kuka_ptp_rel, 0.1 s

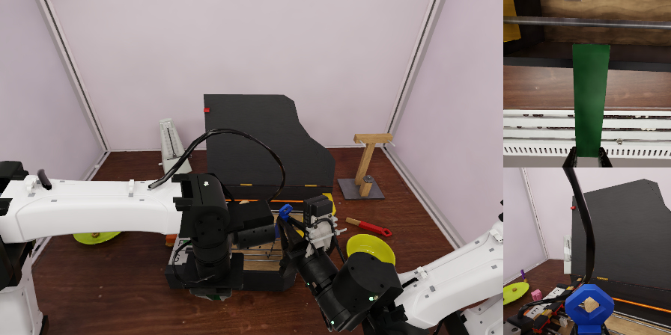R joints 85 87 28 69 60 0, 175 -73 227, 90 42 8, 43 -89 -14, 14. L joints -75 109 94 -76 1 -73, 90 58 118, -4 1 -100, -3 -100 -1, 17. Camera -163 -8 630, 78 -1 -62, -2 -100 -1

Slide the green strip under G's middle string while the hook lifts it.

R: PTP_REL {A1 0.02, A2 -0.11, A3 0.19, A4 -0.40, A5 0.02, A6 -0.01}
R: GRIP(0.0)
L: GRIP(0.0)
